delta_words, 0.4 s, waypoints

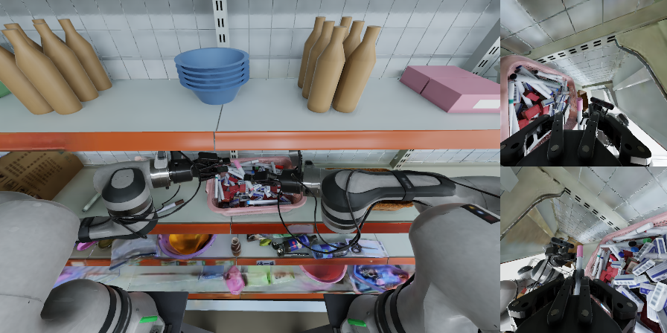R -8 460 400, -95 20 26, 30 84 45, 13. L -85 438 440, 92 18 35, 25 -95 -16, 46. Camera 622, 0 71 70, 100 1 0

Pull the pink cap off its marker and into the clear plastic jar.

R right 1 down 1 tipaway 0 close 13 L right 37 down 8 away 12 tipnear 1 ccw 1 open 1
